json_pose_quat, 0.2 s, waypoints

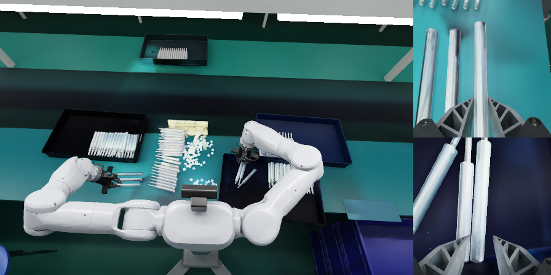R 377 -218 39, -20 6 -98, 28 96 0, 24. L 229 440 27, 2 -45 -89, -100 -5 0, 15. Camera -124 -16 1130, 52 0 -85, 3 -100 2
{"right": {"position": [0.377, -0.218, 0.039], "rotation": [0.105, -0.142, -0.984, -0.014], "gripper": 0.024}, "left": {"position": [0.229, 0.440, 0.027], "rotation": [0.160, 0.703, -0.672, 0.169], "gripper": 0.015}}

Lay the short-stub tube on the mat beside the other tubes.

{"right": {"position": [0.377, -0.218, 0.025], "rotation": [0.106, -0.144, -0.984, -0.014], "gripper": 0.000}, "left": {"position": [0.229, 0.440, 0.016], "rotation": [0.160, 0.704, -0.671, 0.169], "gripper": 0.026}}
